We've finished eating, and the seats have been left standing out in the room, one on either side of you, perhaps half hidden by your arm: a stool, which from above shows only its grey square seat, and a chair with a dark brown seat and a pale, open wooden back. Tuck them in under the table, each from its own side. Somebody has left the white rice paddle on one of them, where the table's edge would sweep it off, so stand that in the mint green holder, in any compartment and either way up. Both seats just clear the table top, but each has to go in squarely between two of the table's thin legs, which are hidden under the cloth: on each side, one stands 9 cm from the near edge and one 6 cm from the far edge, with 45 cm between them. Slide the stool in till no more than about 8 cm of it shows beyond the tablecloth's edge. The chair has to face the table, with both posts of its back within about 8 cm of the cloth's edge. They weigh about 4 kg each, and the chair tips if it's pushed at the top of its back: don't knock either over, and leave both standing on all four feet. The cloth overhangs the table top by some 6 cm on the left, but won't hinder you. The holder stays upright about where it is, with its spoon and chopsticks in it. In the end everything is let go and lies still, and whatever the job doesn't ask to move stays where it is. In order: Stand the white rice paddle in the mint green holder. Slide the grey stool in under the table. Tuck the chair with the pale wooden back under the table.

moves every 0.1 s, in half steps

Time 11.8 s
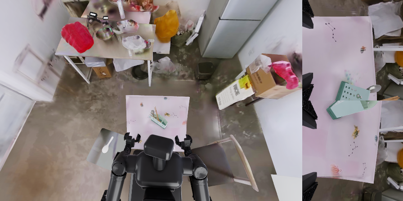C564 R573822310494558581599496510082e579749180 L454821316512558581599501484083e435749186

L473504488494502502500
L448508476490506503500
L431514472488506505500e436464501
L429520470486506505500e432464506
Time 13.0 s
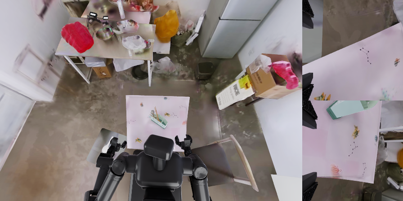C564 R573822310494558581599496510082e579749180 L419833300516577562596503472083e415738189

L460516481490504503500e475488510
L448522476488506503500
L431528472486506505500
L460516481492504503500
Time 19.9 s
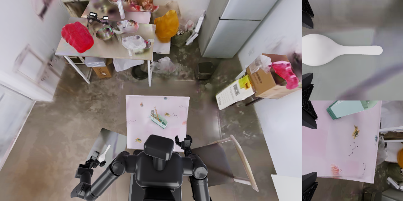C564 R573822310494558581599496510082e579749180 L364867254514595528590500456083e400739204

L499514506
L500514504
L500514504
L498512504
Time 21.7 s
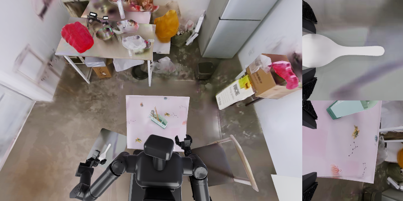C564 R573822310494558581599496510082e579749180 L368862257515595527591498458067e399735202

L555424540487480485490
L568426549486476481490
L566432551484474481490
L569436555484476481490
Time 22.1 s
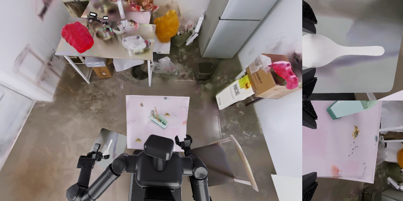C564 R573822310494558581599496510082e579749180 L380849263522596520595483475067e397728200

L569438558484476481490
L571442560484474481490
L571442562487474483490
L565448557489478485490
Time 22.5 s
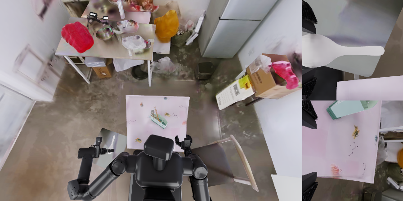C564 R573822310494558581599496510082e579749180 L396837273533594511594467500067e395734206

L557456554491482485490
L550462546493484487490
L550462546493482487490
L554462546491480487490e484516546
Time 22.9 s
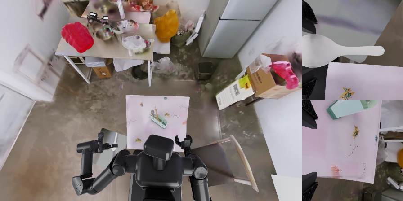C564 R573822310494558581599496510082e579749180 L407829281540591508590459515067e395743213

L550462546491482487490e473492542
L553460540489480485490
L559460537487478483490
L557464533487480483490e456432528
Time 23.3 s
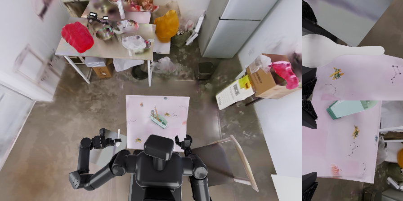C564 R573822310494558581599496510082e579749180 L418821290548587509582452531067e390739220

L554470524485482485490e460430527
L554472518485484487490
L554472518485484487490
L554472524487484487490
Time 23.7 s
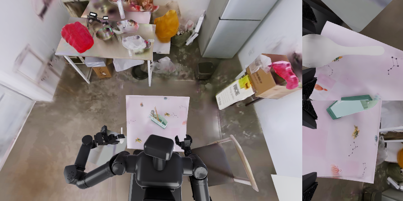C564 R573822310494558581599496510082e579749180 L429815296555583508572448546067e385729224

L556470525487484487490
L556470523487484487490
L556470523487484487490
L558470525487482485490
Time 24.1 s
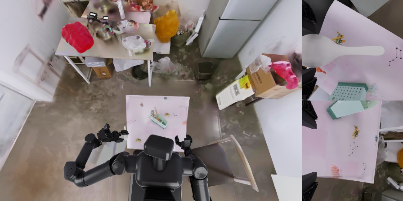C564 R573822310494558581599496510082e579749180 L440808302562578509560446559067e383727227

L556472525487484487490
L556472525487484487490
L560470527487482487490
L558470523489484487490
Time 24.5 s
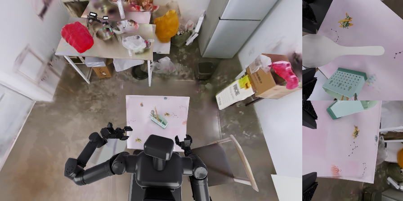C564 R573822310494558581599496510082e579749180 L451802308568573511545447571067e382726230

L558470523489484487490
L558468527487482485490
L558468527489484487490
L558470527489484487490
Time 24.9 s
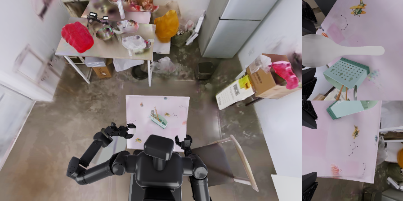C564 R573822310494558581599496510082e579749180 L462797312572569513532452582067e385733229

L569460536490480481490e579648465
L570456540493482483490
L565458537493482485490
L563464531491482485490e545564510
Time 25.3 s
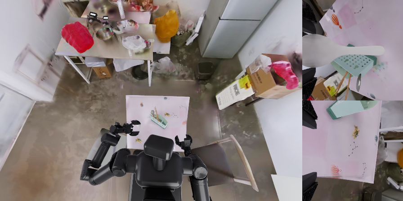C564 R573822310494558581599496510082e579749180 L474790319577562519514456589067e396753227

L562466527491484485490e549562512
L563466529491484485490
L563466531489482487490
L560468527489484487490e560560525
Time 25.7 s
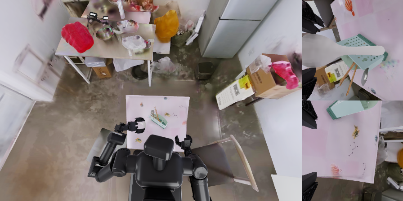C564 R573822310494558581599496510082e579749180 L486785325579556524498463593067e405763231

L564466525491484487490e578570524
L569464530491482483490
L564466527491484485490
L564470525491484487490e577546536
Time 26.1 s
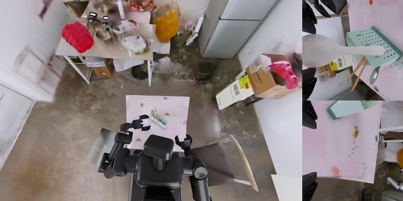C564 R573822310494558581599496510082e579749180 L498779331580551531481472594067e418774236

L568468524489484487490e589548537
L568466524491484485490
L568468524491484485490
L570472522489484485490
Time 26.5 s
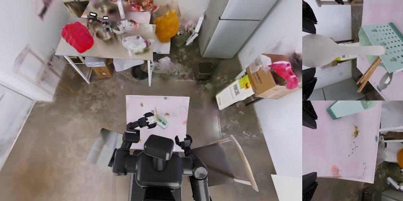C564 R573822310494558581599496510082e579749180 L510774337580546538466483592067e433781244

L570472520491484487490
L570476518493488489490
L574478516493490489490
L568482516493490491490
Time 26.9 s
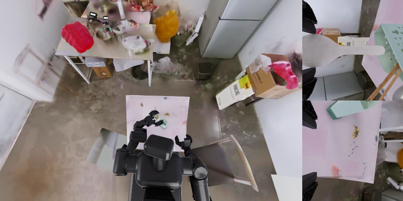C564 R573822310494558581599496510082e579749180 L523770341579542544455492589067e444783251

L549488508496496494490e527500532
L540498501e508498521
L536508497
L536510493
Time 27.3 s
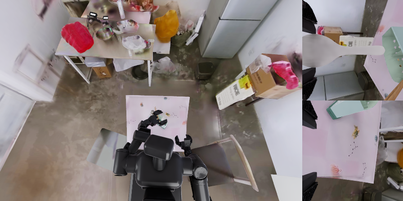C564 R573822310494558581599496510082e579749180 L531770342579541545453493588067e449783255

L530506494
L524504496
L520504496
L518504499e491498511
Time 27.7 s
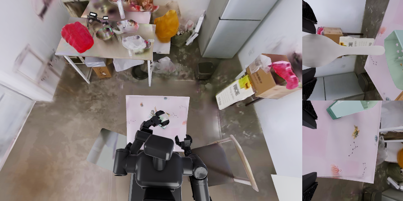C564 R573822310494558581599496510082e579749180 L536771341579541545453494588067e451783255

L516504499e489498513
L514504497
L516504497
L512504497
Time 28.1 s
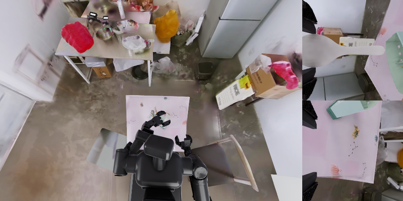C564 R573822310494558581599496510082e579749180 L538772341580541545454494588067e450783256

L506500498
L502500500
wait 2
L500530500
L500560500
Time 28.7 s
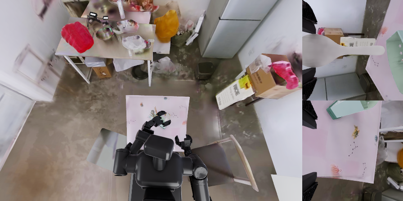C564 R573822310494558581599496510082e579749180 L539775341580540545454492588067e450783253

L496556496
L494556497
L494564499
L492572497
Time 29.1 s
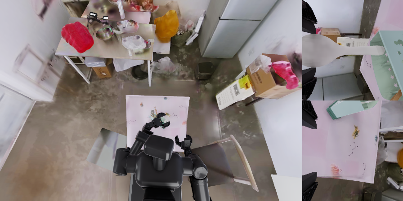C564 R573822310494558581599496510082e579749180 L539785341580540545454493588067e448784246

L492570497
L492568499
L492566497
L494540499
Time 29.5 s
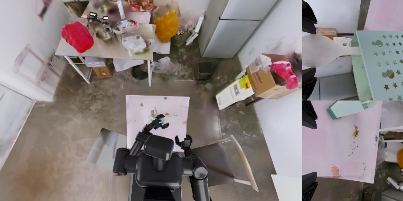C564 R573822310494558581599496510082e579749180 L537798341580541545454493589067e446783240

L496532498
L496532498
L494536497
L496528498
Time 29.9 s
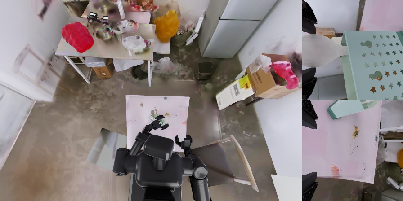C564 R573822310494558581599496510082e579749180 L537803341580541545454493589067e445783239

L496522500
L496518498
L496518498
L496518498
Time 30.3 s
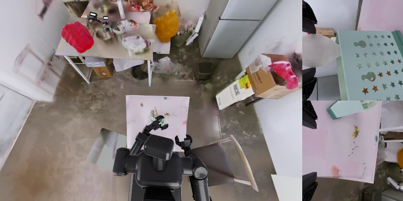C564 R573822310494558581599496510082e579749180 L537806341580541545454493589067e445783238

L496518498
L496516498
L498510498
L498504500
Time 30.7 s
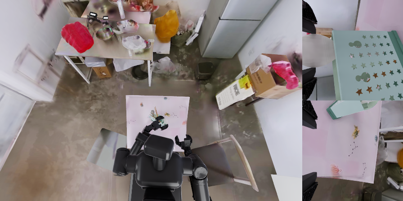C564 R573822310494558581599496510082e579749180 L537808341580541545454493589067e444783238

hold
hold
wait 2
L498502500500500500517
L498502500500500500517
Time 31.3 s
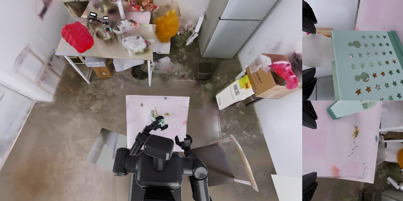C564 R573822310494558581599496510082e579749180 L536809341580541544454493589071e444783238

L500500500500500500514
L500500500500500500508
hold
hold
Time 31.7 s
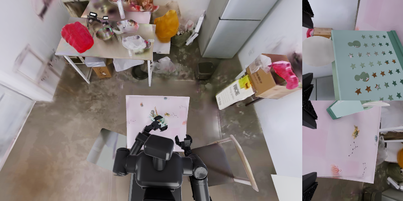C564 R573822310494558581599496510082e579749180 L536809341580541545454493588083e444783238

hold
hold
L487468491
L475436484
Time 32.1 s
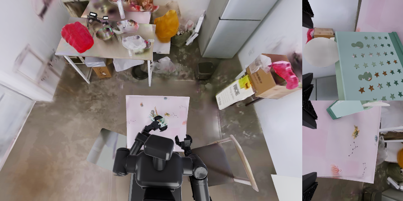C564 R573822310494558581599496510082e579749180 L535805340580541544454494589083e443782237

L450424472
L430428460
L426458458500506504500
L434482459502514506500e463484463
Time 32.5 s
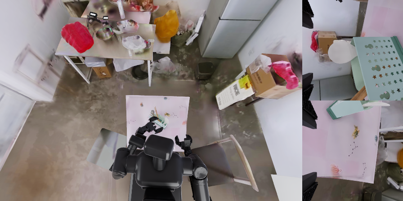C564 R573822310494558581599496510082e579749180 L523793332581541541458493590083e434780231

L435494463503516508500e471482462
L433502465505516510500
L431506466507520511500
L437510465505520512500e476484476
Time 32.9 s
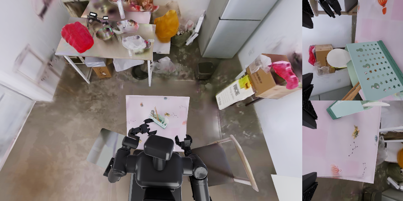C564 R573822310494558581599496510082e579749180 L510793324584546530473487595083e426776226

L437514467503520512500e494488472
L437518467503520512500
L437520469505520512500
L437522465505522512500e479484484
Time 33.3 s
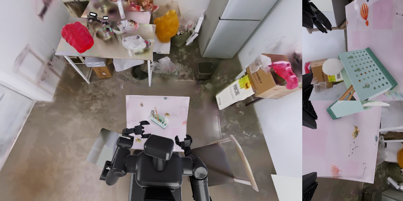C564 R573822310494558581599496510082e579749180 L498795316584551518490482598083e421772222

L437524463503522512500e483484485
L439522469503518510500
L439524467505520510500
L437526465505522512500
